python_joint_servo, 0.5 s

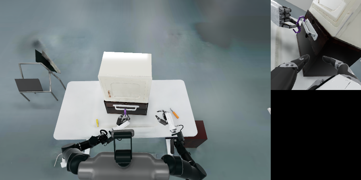R joints -2 -31 62 84 -74 -21 36, 400 -215 182, 45 88 -17, 81 -32 50, 25, tips 10 114 203, 7 167 210, -5 121 139, -23 127 137, -41 133 146. L joints -25 18 -23 -87 -116 -10 24, 413 32 144, 100 -3 1, -3 -100 -4, 14, tips 4 116 198, 6 160 203, 14 120 137, 31 123 129, 49 129 136. Camera -140 -47 1267, 57 0 -82, 2 -100 1
right.servo_j([-0.038, -0.544, 1.086, 1.472, -1.296, -0.358, 0.626])
right.gripper.move(0.025)
right.move_thumb(0.010, 0.114, 0.203)
right.move_index(0.007, 0.167, 0.210)
right.move_middle(-0.005, 0.121, 0.139)
right.move_ring(-0.023, 0.127, 0.137)
right.move_little(-0.041, 0.133, 0.146)
left.servo_j([-0.436, 0.311, -0.396, -1.512, -2.020, -0.175, 0.412])
left.gripper.move(0.014)
left.move_thumb(0.004, 0.116, 0.198)
left.move_index(0.006, 0.160, 0.203)
left.move_middle(0.014, 0.120, 0.137)
left.move_ring(0.031, 0.123, 0.129)
left.move_little(0.049, 0.129, 0.136)

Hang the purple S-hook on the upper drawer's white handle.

right.gripper.move(0.031)
left.servo_j([-0.487, 0.214, -0.409, -1.283, -2.026, -0.117, 0.528])
left.gripper.move(0.000)
